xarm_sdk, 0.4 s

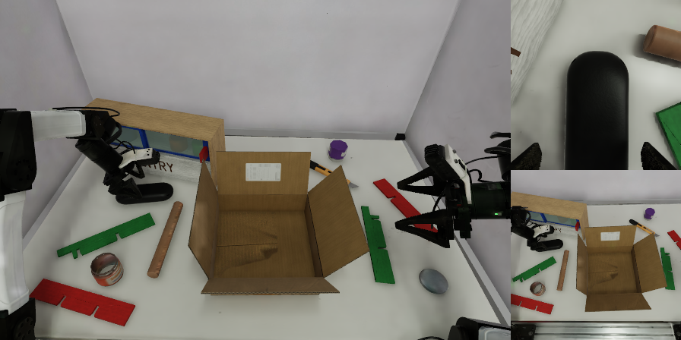R 188 -276 274, 29 86 -42, -94 33 1, 95. L 437 310 47, 8 -47 -88, -98 -19 2, 81. Camera -183 -18 678, 74 0 -67, 2 -100 2
right.set_servo_cartesian([188.1, -276.1, 273.6, 179.2, 64.9, -109.8])
right.set_gripper_position(850)
left.set_servo_cartesian([437.4, 310.2, 46.9, 179.0, -28.5, -78.8])
left.set_gripper_position(729)

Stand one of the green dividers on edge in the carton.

right.set_servo_cartesian([188.0, -276.0, 273.6, 179.0, 64.9, -110.0])
left.set_servo_cartesian([403.3, 293.7, 93.7, 177.8, -20.6, -68.9])
left.set_gripper_position(613)
